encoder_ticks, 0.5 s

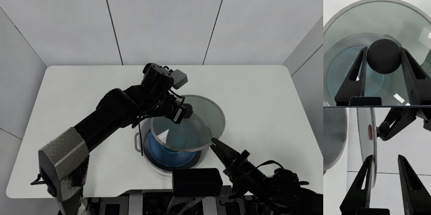R joints 70 64 -19 -41 -29 -89, 170 -103 231, 75 66 -5, 4 3 100, 34. L joints -46 109 -109 42 -19 -8, 284 -29 231, 25 -72 -65, -76 -57 33, 43. Camera 6 53 764, 47 -2 -88, -1 -100 1
2845,2773,1829,1576,1718,1040,34,1528,3287,812,2521,1834,1953,43

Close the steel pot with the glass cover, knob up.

2905,2700,1555,2179,1709,1169,34,1482,3274,804,2533,1973,2057,0
